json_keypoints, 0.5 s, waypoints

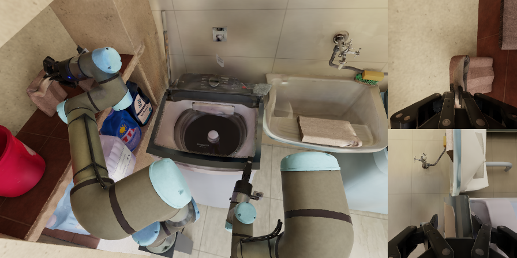R 385 -60 98, 99 -13 -4, -4 2 -100, 71. L 386 699 585, 0 96 -28, 0 -28 -96, 9. Camera -52 -3 1047, 51 22 -83, 21 -97 -13
{"right": {"points": [265.8, -43.7, 103.1, 386.4, -60.6, 143.5, 382.9, -58.8, 52.8]}, "left": {"points": [386.1, 583.9, 619.2, 385.9, 694.8, 571.1, 385.8, 703.1, 599.3]}}

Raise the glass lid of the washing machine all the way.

{"right": {"points": [265.8, -43.6, 102.9, 386.4, -60.5, 143.2, 383.0, -58.8, 53.0]}, "left": {"points": [387.1, 485.7, 532.3, 386.8, 596.4, 484.9, 386.7, 602.7, 503.8]}}
